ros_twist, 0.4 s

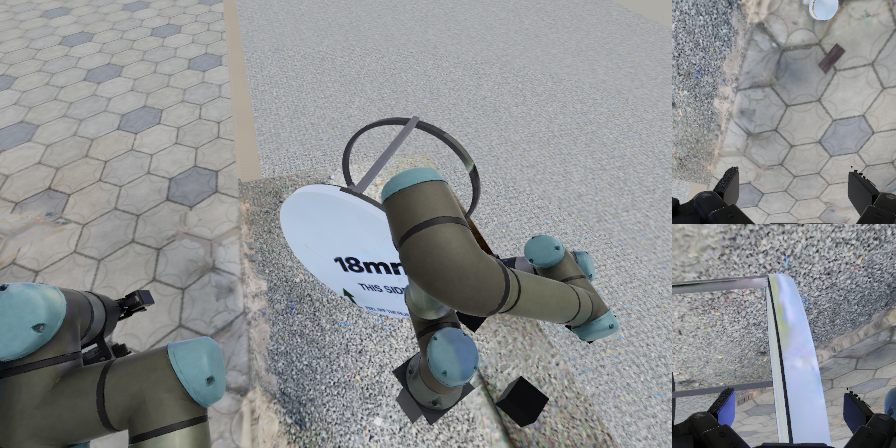R 163 -473 444, 63 40 -67, -42 89 14, 88. L 372 318 727, 48 2 -88, 0 100 2, 88. Camera -69 118 1321, 53 -34 -77, -54 -84 0

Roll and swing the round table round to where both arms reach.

right_twist: {linear: {x: -0.011, y: 0.013, z: -0.057}, angular: {x: 0.00, y: -0.27, z: -0.01}}
right_gripper: {position: 0.088}
left_twist: {linear: {x: 0.000, y: 0.000, z: 0.000}, angular: {x: 0.00, y: 0.00, z: 0.00}}
left_gripper: {position: 0.088}
